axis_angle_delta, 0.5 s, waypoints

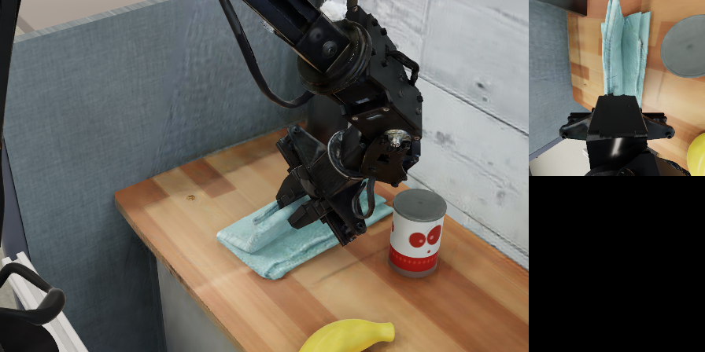R 283 80 57, -4 59 -81, 12 -80 -59, 9. Camera -28 -341 442, 45 69 -56, 84 -55 0

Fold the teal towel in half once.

position: 0.1 -1.3 -1.0; rotation: 0.56 0.62 -0.55 1.9; gripper: 0.0
